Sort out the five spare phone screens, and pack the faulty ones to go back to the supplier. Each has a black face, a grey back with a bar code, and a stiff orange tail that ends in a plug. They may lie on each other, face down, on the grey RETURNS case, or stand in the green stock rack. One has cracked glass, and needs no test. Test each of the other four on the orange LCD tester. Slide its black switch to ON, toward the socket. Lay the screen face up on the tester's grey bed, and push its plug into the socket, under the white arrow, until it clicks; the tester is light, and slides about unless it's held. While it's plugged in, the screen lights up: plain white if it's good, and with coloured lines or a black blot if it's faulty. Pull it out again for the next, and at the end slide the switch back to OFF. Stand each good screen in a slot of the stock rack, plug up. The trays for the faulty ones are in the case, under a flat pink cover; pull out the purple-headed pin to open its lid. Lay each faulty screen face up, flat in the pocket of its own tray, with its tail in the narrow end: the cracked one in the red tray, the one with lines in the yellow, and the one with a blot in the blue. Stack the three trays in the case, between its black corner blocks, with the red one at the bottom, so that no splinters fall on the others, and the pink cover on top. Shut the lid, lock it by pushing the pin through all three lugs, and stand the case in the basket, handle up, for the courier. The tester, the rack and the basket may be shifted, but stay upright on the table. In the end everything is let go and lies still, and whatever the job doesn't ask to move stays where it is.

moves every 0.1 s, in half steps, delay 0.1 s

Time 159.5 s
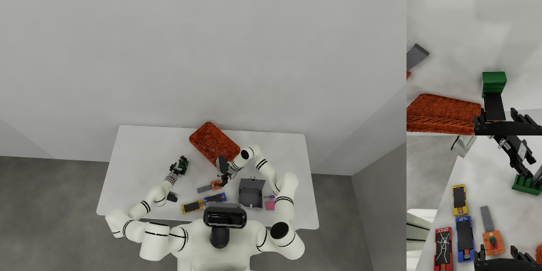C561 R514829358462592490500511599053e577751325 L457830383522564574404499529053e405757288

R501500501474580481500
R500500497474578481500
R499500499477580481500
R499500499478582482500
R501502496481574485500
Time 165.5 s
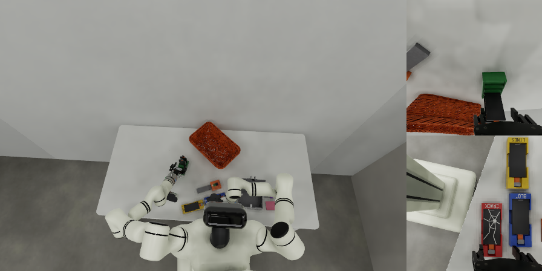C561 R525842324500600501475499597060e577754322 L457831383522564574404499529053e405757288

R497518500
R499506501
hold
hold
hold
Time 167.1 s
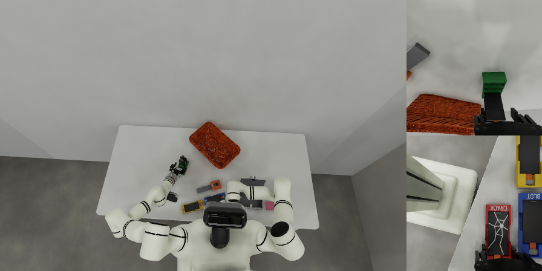C561 R525850323500600501474499597049e577758320 L457831383522564574404499529053e405757288

R500500500500500500491
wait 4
R499486504
R499472507
R503442511
R513418509
R535410516501504499490
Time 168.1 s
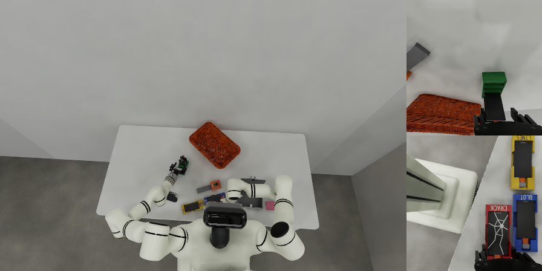C561 R525841323499600500474500597049e579755321 L457831383522564574404499529053e405757288

R553414519501510499490
R586444525501522499490
R610474529501530499490e596482455
R626492529500536497490e600490437
R623500527499538499490
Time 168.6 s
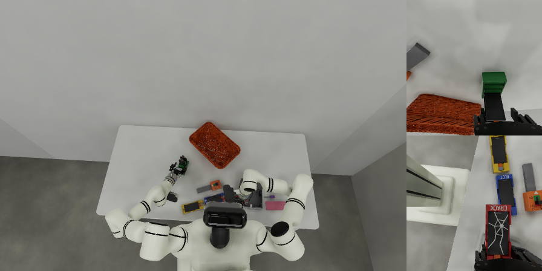C561 R546826330500600501493499600049e595746317 L457831383522564574404499529053e405757288

R603514522499530499490
R584526518499522499490
R550536511500512500490
R529540507
R509538503
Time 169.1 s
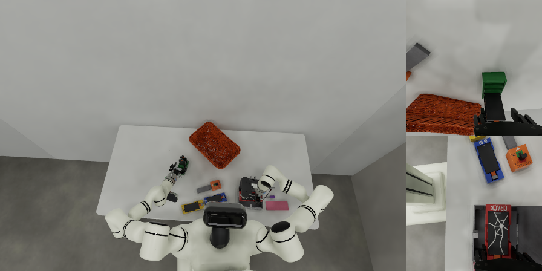C561 R564833334500600501509499600049e607745307 L457831383522564574404499529053e405757288

R502530504
R497516503
R497506500
hold
hold
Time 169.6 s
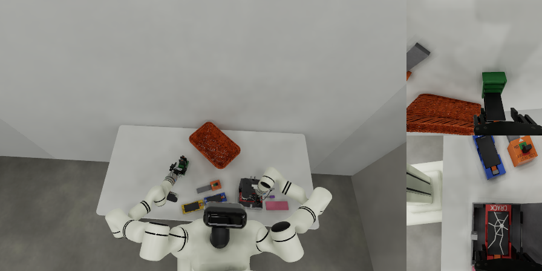C561 R564837334500600500509500600049e607748305 L457831383522564574404499529053e405757288

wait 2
R500506500
R501512499
R501516496
R500516497
R500518497
R500520500
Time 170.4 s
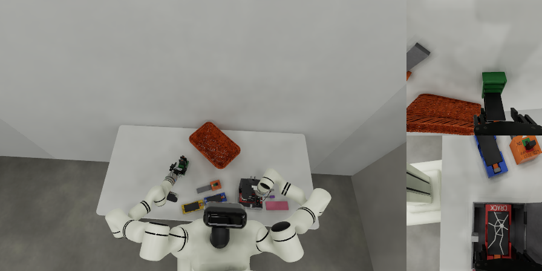C561 R564840334500600501509499600049e606749305 L457831383522564574404499529053e405757288

R500522500
R499522499
R499522499
R499522499
R499520501
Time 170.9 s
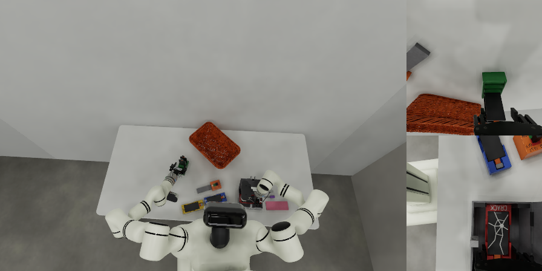C561 R564846334500600501509499600049e605752304 L457831383522564574404499529053e405757288

R499520501
R499512501
R499504499
hold
hold
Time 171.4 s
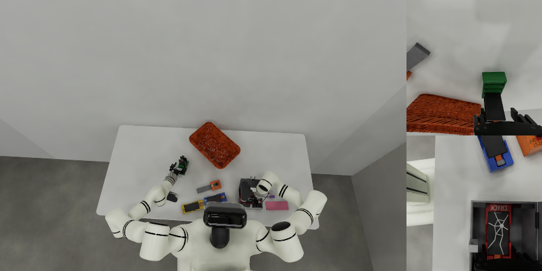C561 R564849334500600500509500600049e604753303 L457831383522564574404499529053e405757288

R499500501500500500514
R499500501500500500508
R500500500500500500505
hold
hold
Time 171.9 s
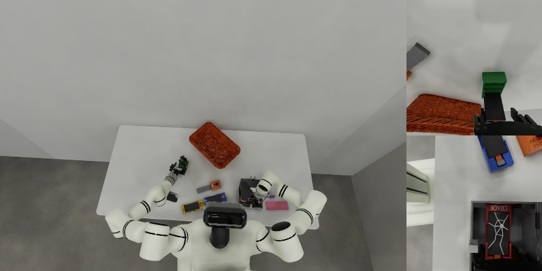C561 R564849334500600500509500600057e605753303 L457831383522564574404499529053e405757288

hold
R500498503
hold
R500484503
R502468504
R500460506
R502458504
R504456501
R509456503
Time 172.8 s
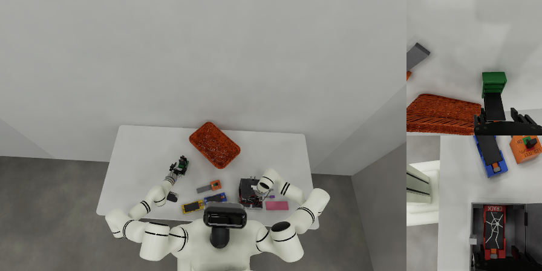C561 R564841335500600500509500600056e606749305 L457831383522564574404499529053e405757288

R520454499
R530452498
R496468499501494499505
R457486499501488499505
R404494503500480500500e437532553
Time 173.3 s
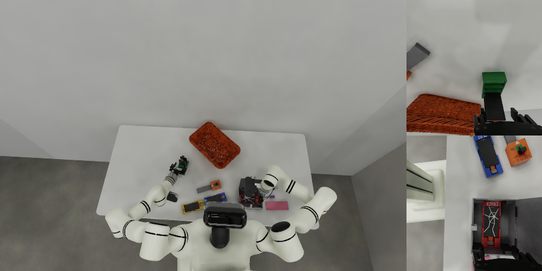C561 R565831334500600501507499600059e607744307 L457831383522564574404499529053e405757288

R377498509500478500500e410540567
R357500509500474503500
R360500506499474501500
R363498506499474501500
R364498505501474501500
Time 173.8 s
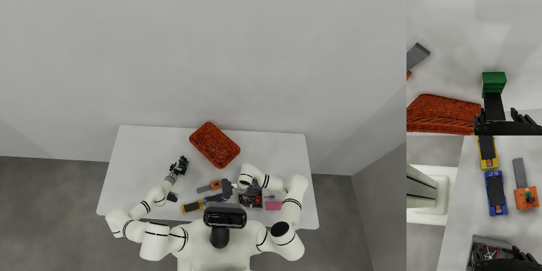C561 R532831337500600500486500599060e584750321 L457831383522564574404499529053e405757288

R391510500501478501500
R414522496500482500500
R453548497499492499500
R476568497
R494560497
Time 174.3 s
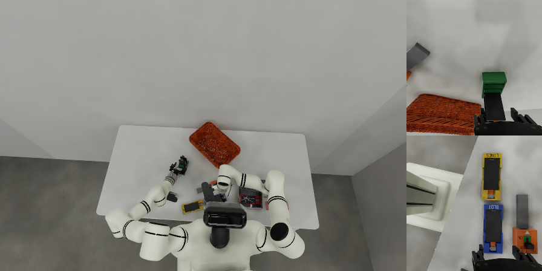C561 R515838338500600501474499597060e566752326 L457831383522564574404499529053e405757288

R493542499
R494520500
R497506497
hold
hold
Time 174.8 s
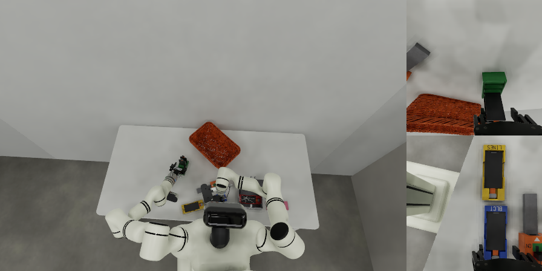C561 R514845338500600501475499597060e564756324 L457831383522564574404499529053e405757288

hold
R503512500
R506522500
R506526500
R500526500
R499516499
R500504497
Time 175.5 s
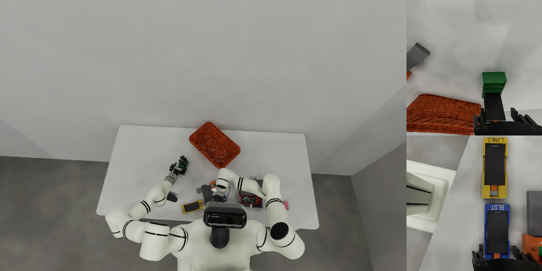C561 R515849338500600501475499597060e564757323 L457831383522564574404499529053e405757288

R500500500500498500479
R500500500500498500479
R500500500500500500486
R500500500500500500491
R500500500500500500491
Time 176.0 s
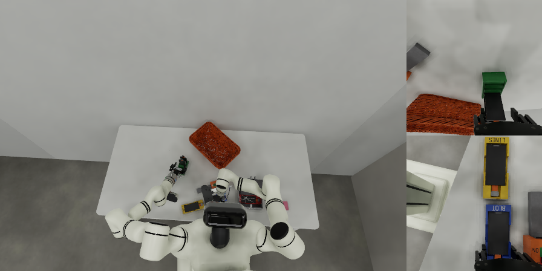C561 R514850338500600501474499597049e564757323 L457831383522564574404499529053e405757288

R500500500500500500491
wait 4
R500484503
R499468507
R507432507
R519404504
R550406502503506500490
R575418502503514500490
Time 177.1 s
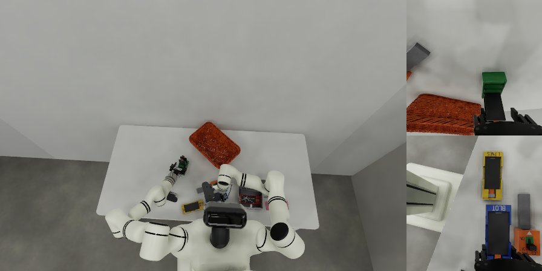C561 R516835338499600500475500597049e569752325 L457831383522564574404499529053e405757288

R613456493500524497490
R634484491500530497490
R648500488499534499490
R645500490499534499490
R628510488500528497490
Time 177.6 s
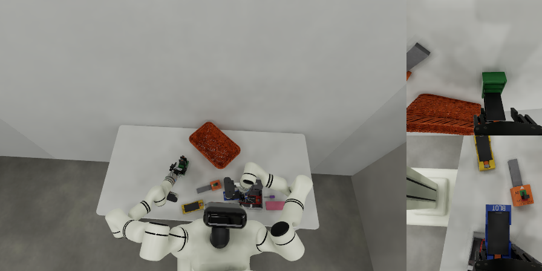C561 R544826336499600501496499600049e593748318 L457831383522564574404499529053e405757288

R607518488500524497490e572504425
R570534489500514500490e542516440
R544548491500506500490
R517544497
R506534503
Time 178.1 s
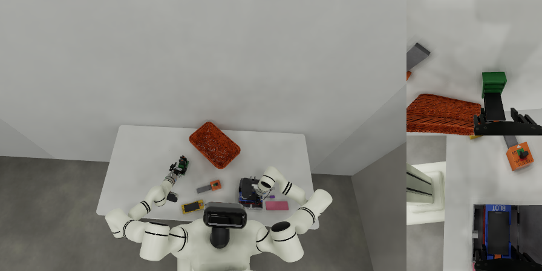C561 R564834334500600501509499600049e606749304 L457831383522564574404499529053e405757288

R499518501
R499506499
hold
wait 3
R501506499
R501512499
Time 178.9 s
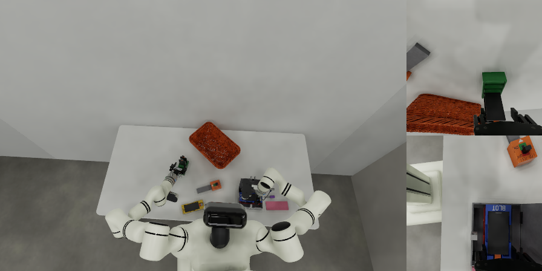C561 R564837334500600501509499600049e606751303 L457831383522564574404499529053e405757288

R501516499
R500516497
R500516497
R499518499
R500520500
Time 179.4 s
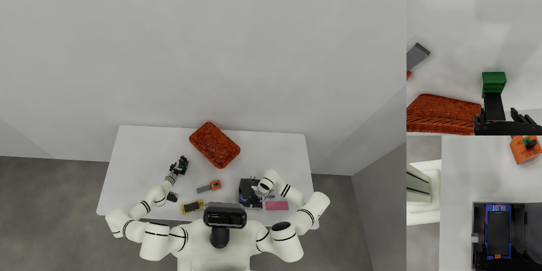C561 R564841334500600501509499600049e606753302 L457831383522564574404499529053e405757288

R499522499
R500520500
R499520501
R499512501
R499504499
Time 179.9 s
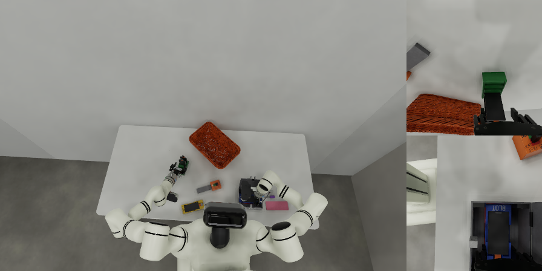C561 R564846334500600501509499600049e604755301 L457831383522564574404499529053e405757288

hold
hold
R500500500499500499514 L500496500486500503500
R500500500499500499508 L500494500473500508500
R499500501500500500505 L499474513458502516500
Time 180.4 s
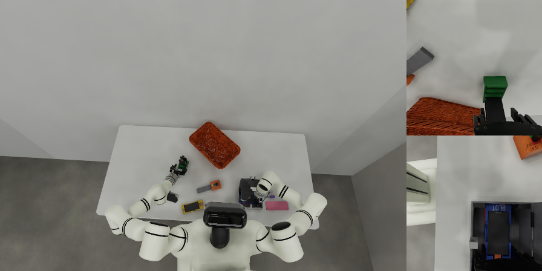C561 R564846334501600501509499600054e604755302 L457832381521570568404501528053e405752294

R501500501 L496476510447502519500
L498462523465500514500
R502482504 L499464521464498513500
R500482503 L502482504469500510500
R502474507 L512470511461498510500
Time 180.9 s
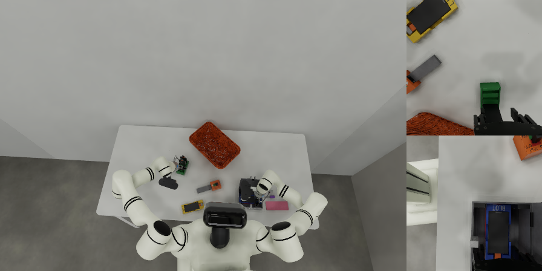C561 R564844334500600501509499600057e604754302 L456828381510593536404499529053e413729321

R502464504 L506482497451500515500
R502456507 L521476501455498510500
R517452505 L521490492466500507500
R533446503 L519494491477500504500
R504462498500496500504 L515500492489500500500
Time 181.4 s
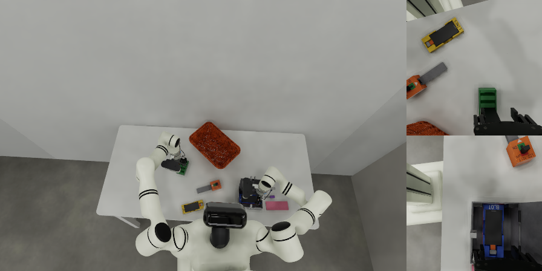C561 R565835335500600501509499600057e606750304 L455824382500600503404499529053e433726333

R467480494499494501500 L511500497
R409490492499488504500 L504500498
R377496492500484506500
R353498491500482508500e404544556
R354498490499482507500e394542552
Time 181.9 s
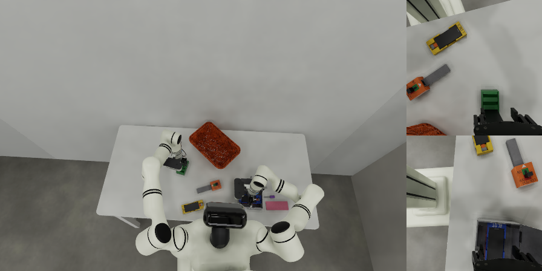C561 R546831333498600500500500600060e595752312 L456824381500600500404500529053e438727334

R351498487497482509500
R351498487500482508500
R354498487500482508500
R352498486500482508500
R355498485502482507500
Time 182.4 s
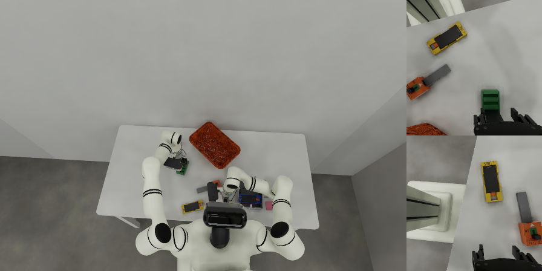C561 R514831331492600498488501599060e571757321 L456824381500600500404500529053e438727334

R354498484500482508500
R375504485499484507500
R398512484500486506500
R440542488500492503500e452488499
R470568491e477498495
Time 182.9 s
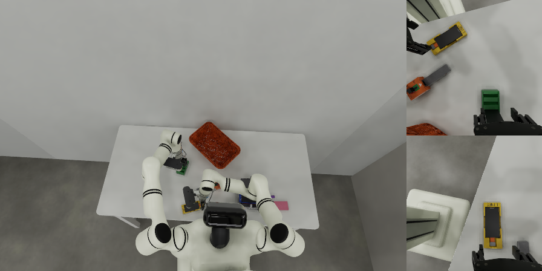C561 R483835327486599497475500597060e547755323 L457824381500600500404500529053e438727334

R492558503
R489540503
R493522502
R497508497e497492506
Re499490507
